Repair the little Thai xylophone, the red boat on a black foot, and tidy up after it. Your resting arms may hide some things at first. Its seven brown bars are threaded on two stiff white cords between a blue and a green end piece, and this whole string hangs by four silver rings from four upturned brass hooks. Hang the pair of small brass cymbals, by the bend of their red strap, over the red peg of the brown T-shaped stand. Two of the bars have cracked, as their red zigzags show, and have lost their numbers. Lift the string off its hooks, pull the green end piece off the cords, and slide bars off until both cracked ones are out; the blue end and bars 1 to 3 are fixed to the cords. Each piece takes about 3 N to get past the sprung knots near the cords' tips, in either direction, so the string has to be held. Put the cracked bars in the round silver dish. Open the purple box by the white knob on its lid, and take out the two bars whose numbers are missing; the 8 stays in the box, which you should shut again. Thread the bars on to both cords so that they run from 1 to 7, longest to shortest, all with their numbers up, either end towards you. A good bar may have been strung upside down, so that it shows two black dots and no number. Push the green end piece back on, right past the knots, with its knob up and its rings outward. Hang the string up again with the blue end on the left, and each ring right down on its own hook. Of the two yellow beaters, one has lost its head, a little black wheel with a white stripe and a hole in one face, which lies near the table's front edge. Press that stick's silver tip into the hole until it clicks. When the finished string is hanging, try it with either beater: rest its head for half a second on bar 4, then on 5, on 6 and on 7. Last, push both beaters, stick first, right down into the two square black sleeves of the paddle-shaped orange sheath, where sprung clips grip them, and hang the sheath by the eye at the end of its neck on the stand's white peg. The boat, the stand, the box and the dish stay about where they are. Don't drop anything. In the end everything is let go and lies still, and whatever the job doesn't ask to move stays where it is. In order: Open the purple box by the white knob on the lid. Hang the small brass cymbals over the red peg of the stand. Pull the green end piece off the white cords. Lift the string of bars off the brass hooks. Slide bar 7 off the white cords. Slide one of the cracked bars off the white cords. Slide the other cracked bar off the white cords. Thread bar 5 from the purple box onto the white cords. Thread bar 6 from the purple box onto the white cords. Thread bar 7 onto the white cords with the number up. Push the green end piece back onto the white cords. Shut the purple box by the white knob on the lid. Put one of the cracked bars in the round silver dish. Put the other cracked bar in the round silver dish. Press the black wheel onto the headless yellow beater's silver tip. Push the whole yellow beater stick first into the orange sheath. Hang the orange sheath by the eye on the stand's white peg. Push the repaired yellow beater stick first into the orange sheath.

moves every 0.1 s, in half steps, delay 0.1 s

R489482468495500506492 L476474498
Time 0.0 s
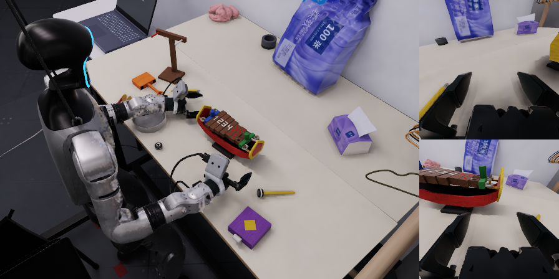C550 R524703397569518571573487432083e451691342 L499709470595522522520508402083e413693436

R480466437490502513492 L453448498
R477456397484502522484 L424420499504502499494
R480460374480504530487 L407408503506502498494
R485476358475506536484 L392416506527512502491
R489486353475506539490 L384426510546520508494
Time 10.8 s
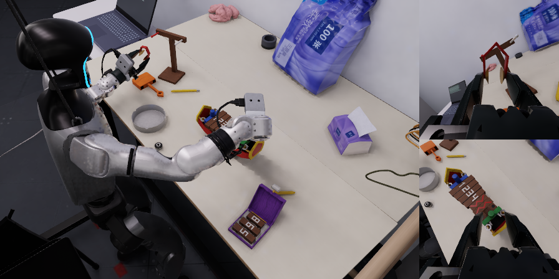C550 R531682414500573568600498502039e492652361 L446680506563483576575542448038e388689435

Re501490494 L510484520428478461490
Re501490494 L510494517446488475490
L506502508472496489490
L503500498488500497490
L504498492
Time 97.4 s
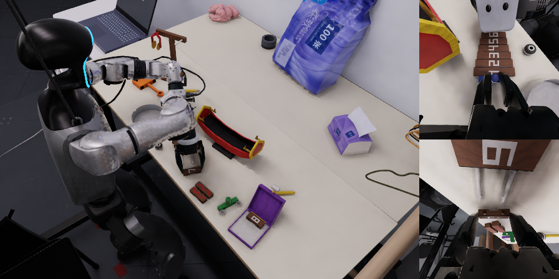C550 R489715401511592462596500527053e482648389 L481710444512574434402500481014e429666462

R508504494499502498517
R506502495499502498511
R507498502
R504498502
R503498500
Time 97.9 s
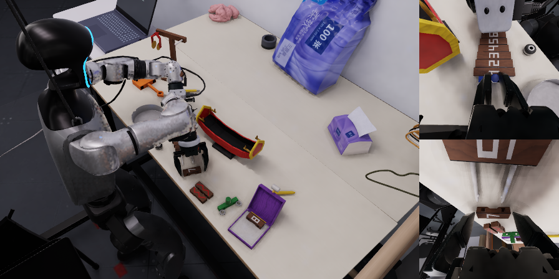C550 R490716400511592462596499527069e483648388 L481710444512574434402500481014e429666462

hold
R499482506508500501500
R499468508517500502500
R494472509554498515500
R488484511588496524500e558484331
R487490520615494529500e533494285
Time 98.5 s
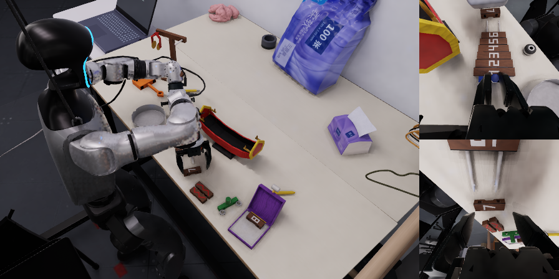C550 R493712398508597479597497522069e487646377 L481710444512574434402500481014e429666462

R472490536626488530500
R473488541608486524500
R480478543591484514500
R483478540555486506500
R495482524527492499500
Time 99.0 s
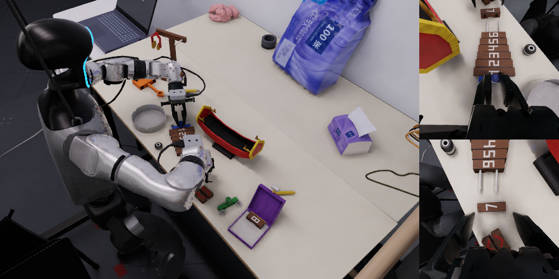C550 R491712399490586550598500521069e487647340 L481710444512574434402500481014e429666462

R498488517509494498500
R499494508
R499494506
R496496505
R496496505
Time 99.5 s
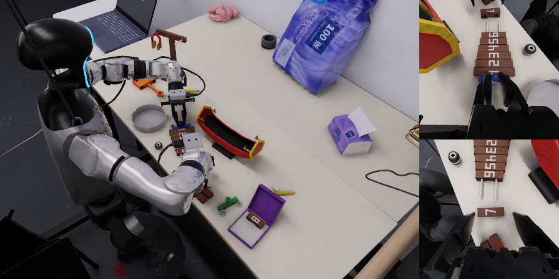C550 R491710401489583555597498523069e486648338 L481710444512574434402500481014e429666462

R495498504
R496500501
hold
hold
hold
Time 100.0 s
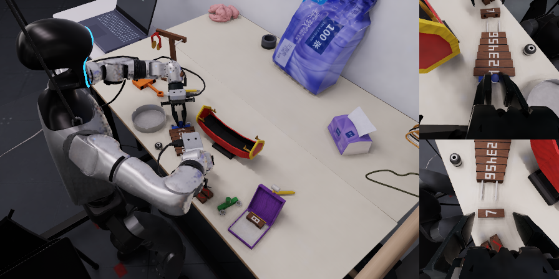C550 R491710402488582556597498524069e486648338 L481710444512574434402500481014e429666462

hold
R496514498
R492526499501496502500
R494528499
R502524499
R504514499
R503508498
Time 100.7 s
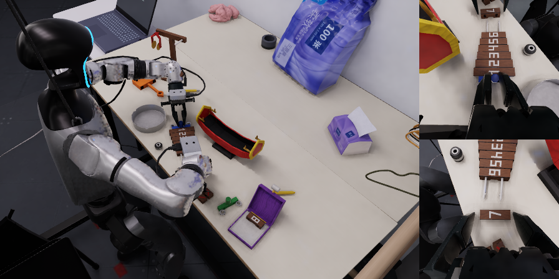C550 R489714402486581556596499526069e486651339 L481710444512574434402500481014e429666462

R503504498499502498473
R503504498499502498473
R500504497497502500485
R499504496498500501489
R499504496498500501489
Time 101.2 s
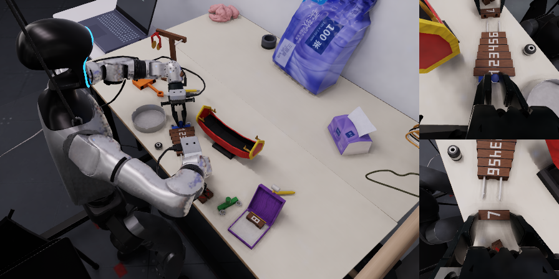C550 R489714402487581556597498526053e486651339 L481710444512574434402500481014e429666462

R500502497498500501489
R500496503499510498490
R496488508499518498490
R496488508500514500490
R496490508
R502490506
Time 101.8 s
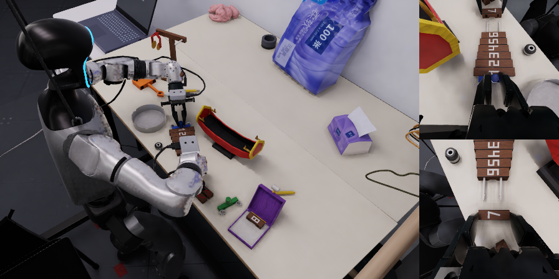C550 R488714402490582556598498519053e486651339 L481710444512574434402500481014e429666462

R502492506
R502492506
R504492505
R502494503
R502496503
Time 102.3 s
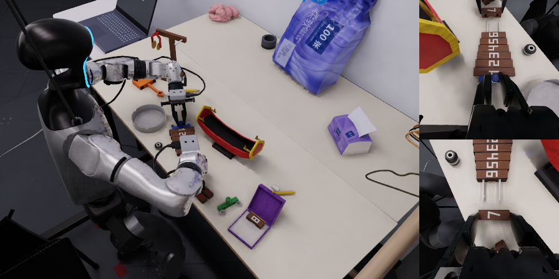C550 R489714403491582556598498519053e486650339 L481710444512574434402500481014e429666462

hold
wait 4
R497500502
R495502504
R490502507
R489502508498500501490
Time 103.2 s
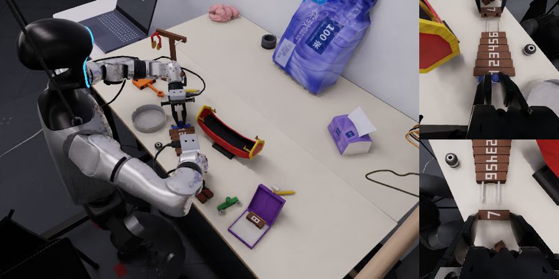C550 R488713403491582557598497519053e486650339 L481710444512574434402500481014e429666462

R488502507
R491504504
R492504503
R496502501
R496502501
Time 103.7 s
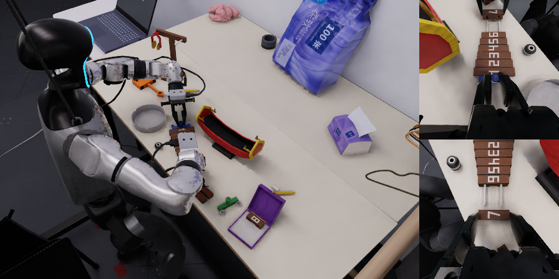C550 R487713405491582557598498518053e487651340 L481710444512574434402500481014e429666462

hold
R496502505
R496500508
R498502511
R498502511
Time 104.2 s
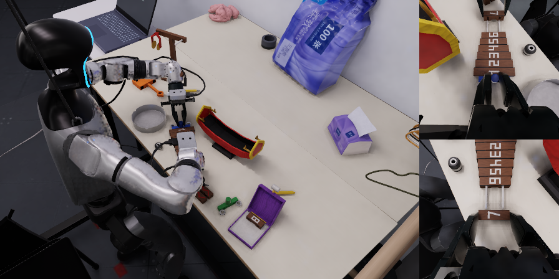C550 R486713406491582557598498519053e487651341 L481710444512574434402500481014e429666462

R501504512
R501504512
R500502513
R500500513
R500500507
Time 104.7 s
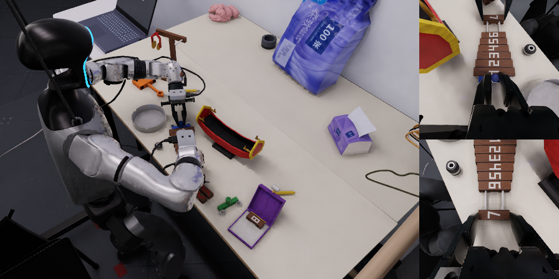C550 R486714408491582557598498519053e488653343 L481710444512574434402500481014e429666462

hold
hold
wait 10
R498500511
R497500520
R496500528500502500490
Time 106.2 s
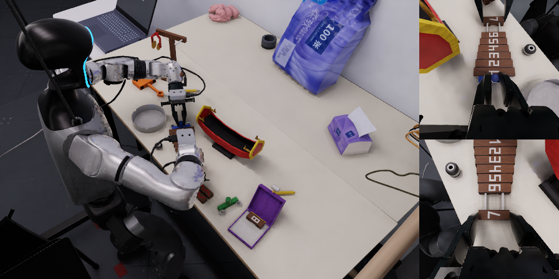C550 R486714410491582557598498519053e488653345 L481710444512574434402500481014e429666462

R497502530
R496502531
R498502527
R500502513
R502502503
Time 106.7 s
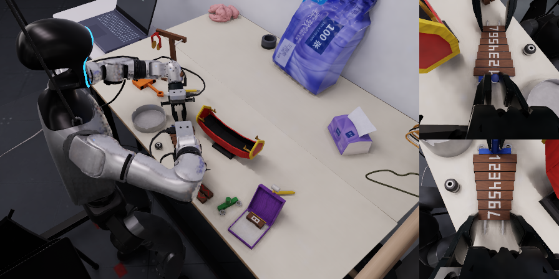C550 R484714417491582557598498518053e490655351 L481710444512574434402500481014e429666462

hold
hold
hold
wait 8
R500500500502500499514
R500500500502500499513
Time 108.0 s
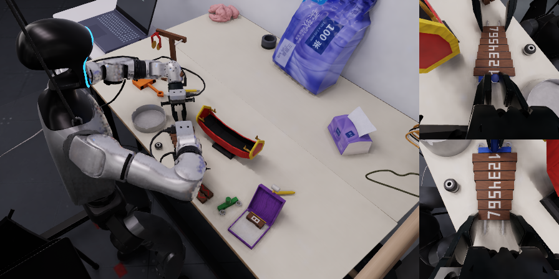C550 R484714417491582556598498518055e490655351 L481710444512574434402500481014e429666462

R500502500500500500509
R499504496
R499504496
R502504493
R502502496
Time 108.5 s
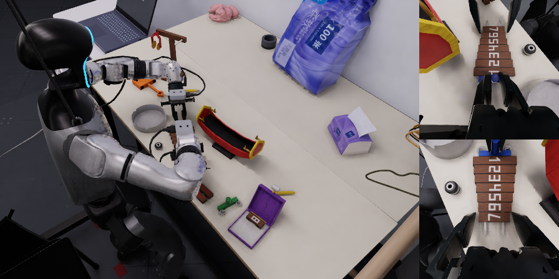C550 R484714418491582557598498518065e490655351 L481710444512574434402500481014e429666462

R503478490
R505454484
R523438455504510499488
R540440427508518501488
R556454408511524502486
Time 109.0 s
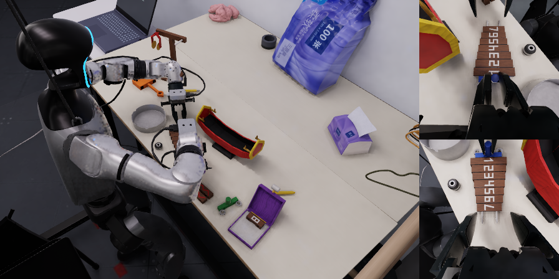C550 R489707411496582557599496512058e488650345 L481710444512574434402500481014e429666462

R557466409512522503491
R564478409514522502487
R570482407514522499491
R576490402515524496492
R578496398513526498495
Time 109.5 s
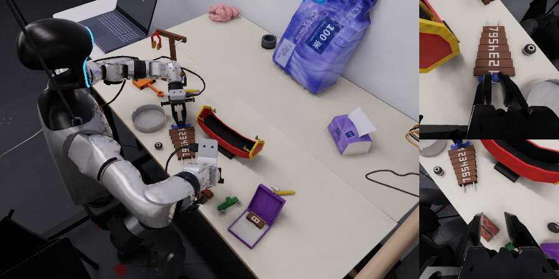C550 R503702388507577563600498491038e478641328 L481710444512574434402500481014e429666462

R565504413510522497500
R555506431508520497500
R531504461506512498500
R517500480502508499500
R504500492
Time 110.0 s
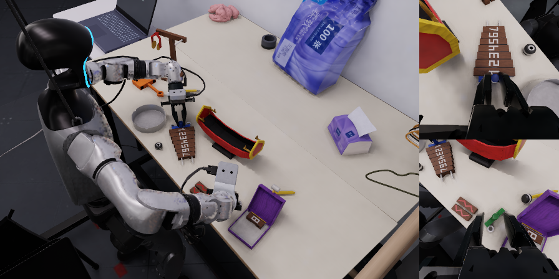C550 R514702374517573566598497479034e475640325 L481710444512574434402500481014e429666462

R503502490
R502502493
R502502493
R502500493
R502500493
R502500496
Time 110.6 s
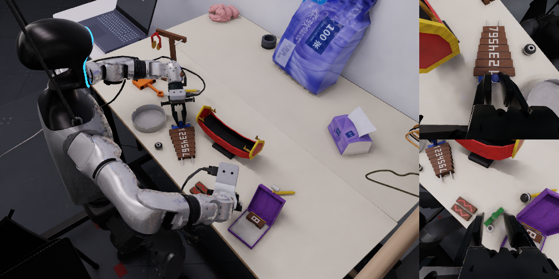C550 R515702373517573566597498478034e475640325 L481710444512574434402500481014e429666462

hold
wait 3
R504516505500502500500
R506532508500504500500
R507538510
R504536509
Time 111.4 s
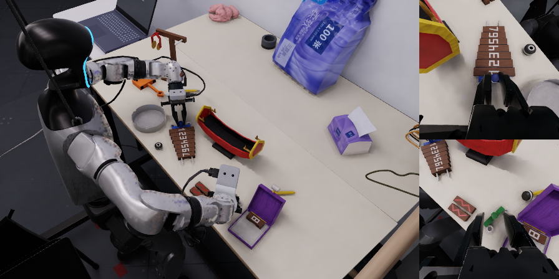C550 R515706374517573566597499476034e476642325 L481710444512574434402500481014e429666462

R505526506
R502522506
R502512503
R500506503
R498502501500500500472
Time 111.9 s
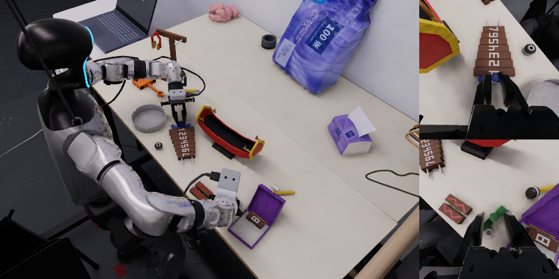C550 R516710374518573566597498475034e478646326 L481710444512574434402500481014e429666462

R497502502500498500472
R496502505500498500486
R497502502500498500493
R498502504500498500493
R498502504500498500493
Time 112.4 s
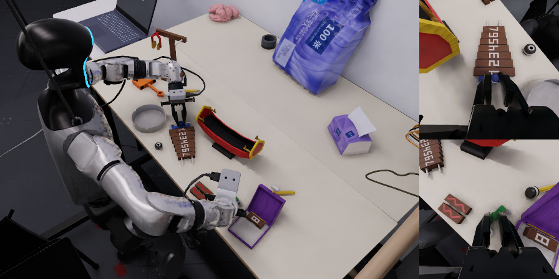C550 R516710374518573566597498475013e477645326 L481710444512574434402500481014e429666462

R488474514500504500490
R476448525500508500490
R450434550501516502490
R434436572502524503490
R415462587502526503490
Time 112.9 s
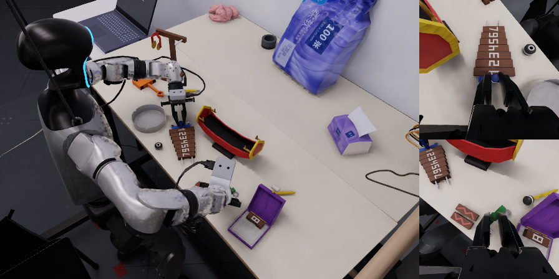C550 R512702379525573564595496468013e476641325 L481710444512574434402500481014e429666462

R408484590501528504490
R409514589500528503490
R415532587500526503490
R439546566498520501490
R462552546498516501490e523590548
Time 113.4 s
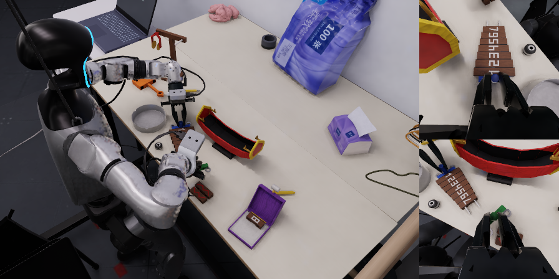C550 R493703400535573559587498450013e481646330 L481710444512574434402500481014e429666462

R486536525499510498490e508562527
R505514516501506494490
R512498509502502493490
R502498506
R501496504
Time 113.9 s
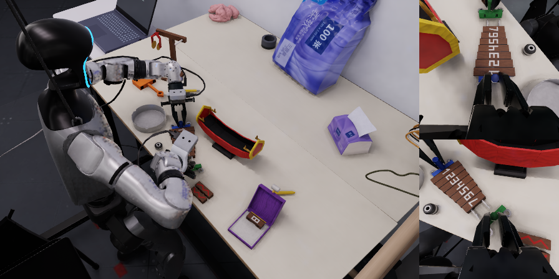C550 R490710405538574555583498445013e484658336 L481710444512574434402500481014e429666462

R499494506
R498494504
R498494504
R498496504
R497498502
hold
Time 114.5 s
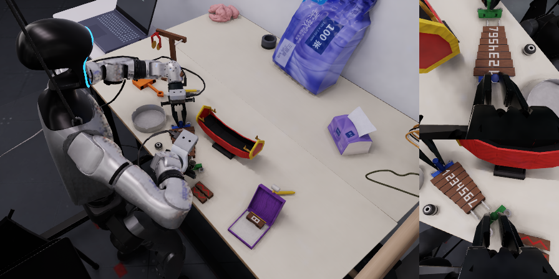C550 R491709405539573556583498445013e484658336 L481710444512574434402500481014e429666462

hold
hold
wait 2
R495500504
R492500506497502500490
R489502506
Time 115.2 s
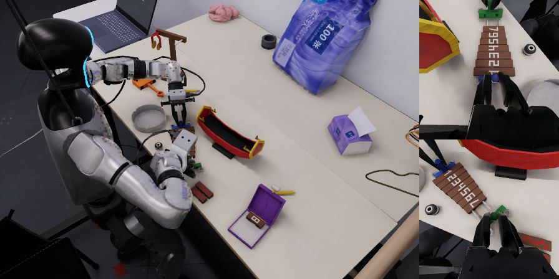C550 R490709405539573556583498445013e484658336 L481710444512574434402500481014e429666462

R488502504
R493502500
R494504499
R498504497
R498502497
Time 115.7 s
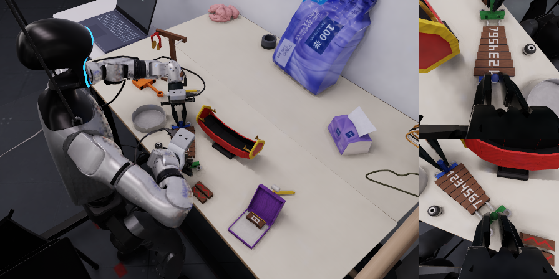C550 R488709407540573555583497444013e484660338 L481710444512574434402500481014e429666462

R497502502
R496502505
R497504510
R500506510
R498506511
R498504514
R499500516
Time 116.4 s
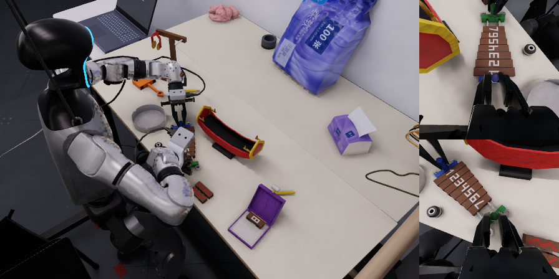C550 R488710408540574554583497444013e485661340 L481710444512574434402500481014e429666462

R502498513
R502498509
R504498505
R502498503
R502498503
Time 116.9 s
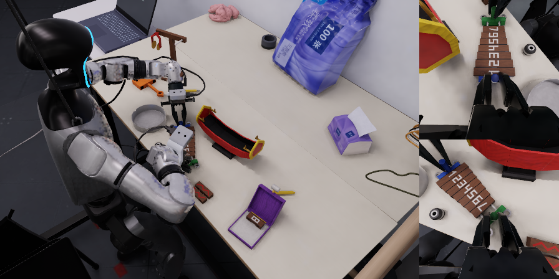C550 R487710410539574554583497444013e485662342 L481710444512574434402500481014e429666462

R502498503
R502498503
R502498503
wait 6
R500498507500502500490
R500500513
R496500518
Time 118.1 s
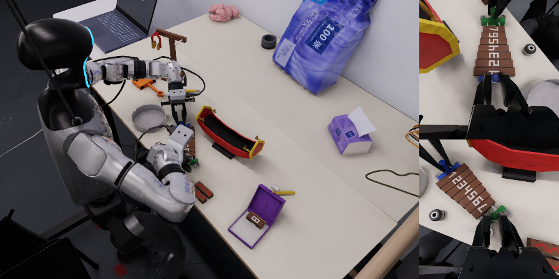C550 R487710411540574554583497444013e485663343 L481710444512574434402500481014e429666462

R497500520500502500490
R498502517
R500502513498502501490
R499502506
R498500504
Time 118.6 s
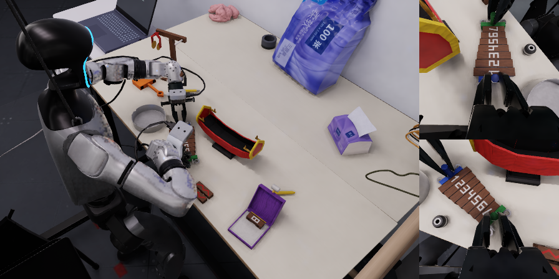C550 R487710414541574553582496443013e486664347 L481710444512574434402500481014e429666462

R498500504 L500504497
R498500504 L500502497
R498498504 L499502496
R498498504 L499502496
R498498504 L500502497
R498500504 L500504497
L500504497
L499502496
L499502496
L499502496
L500504497
R499486498 L498488494
R499472496 L496474491
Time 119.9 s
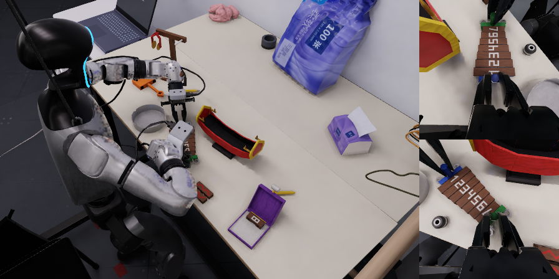C550 R487710414540575553582497443014e486663346 L481710444512574434402499481014e429665462

R502456476501488502490 L495456466500490500490
R512446456502480499490 L498442444498482497490
R536450438500466497490 L509438416496468495490
R553458430499454498490 L521442402496458495490
R568460434499448498490 L528442398498450494490
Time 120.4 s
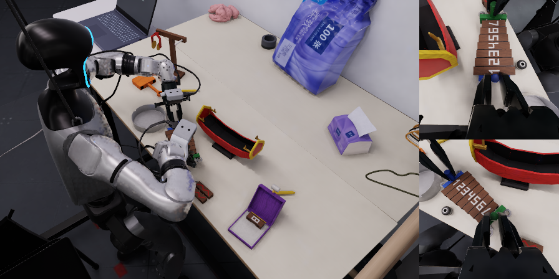C550 R490701407530574560590499456014e485652337 L479704436520576438406497465014e423663465

R570458440499446498490 L531442401498448494490
R573448465500452500490 L541430429498456494490
R578434487500460500490 L551418459499462496490e568490474
R578424514503472500490 L561408491500472493490e565464483
R574424525501480502490 L562410506498480494490
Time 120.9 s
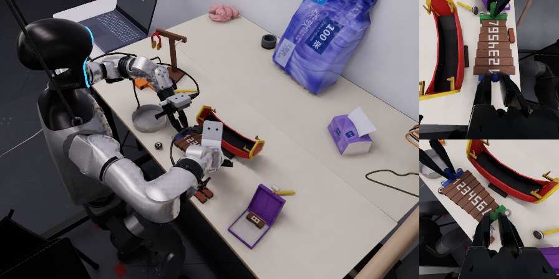C550 R507690398509575566599497490014e481640331 L487692421540577450424498435014e430664462

R560438523501488502490 L553424510496486495490
R548450514501494502490 L545436506495490494490
R526472505 L527458499495496494490
R513484500 L518470497497498492490
R506492498 L512476493498500491490
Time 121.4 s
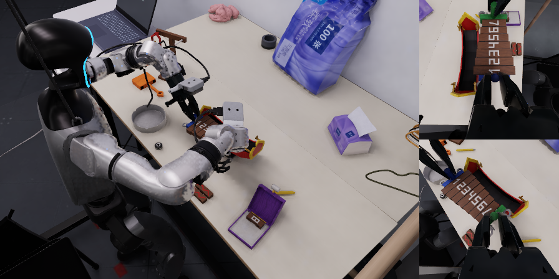C550 R517680403502575566600498500014e486640339 L495682424544577454431497428014e438657460

R504492499 L512476493498502491490
R504492499 L511476494498502491490
R504492499 L511478494500502490490
R504494499 L510480493498502491490
R502496499 L508482494500502493490
